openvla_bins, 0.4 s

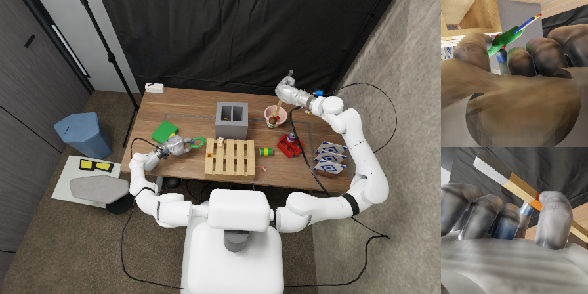R 310 -290 1097, 21 -71 67, 97 25 -5, 11, tips -44 -159 215, -46 -192 218, -19 -163 136, 2 -167 131, 22 -172 125. L -175 -6 1438, 71 16 68, 30 -95 -10, 10, tips -37 152 211, -41 188 216, -11 152 137, 10 155 132, 31 158 127. Camera 1379, 1 -48 -88

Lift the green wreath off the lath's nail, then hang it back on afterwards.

159 144 139 129 133 137 0 128 128 128 128 128 128 128 128 128 128 128 128 128 128 128 128 128 128 128 128 128 0 128 128 128 128 128 128 128 128 128 128 128 128 128 128 128
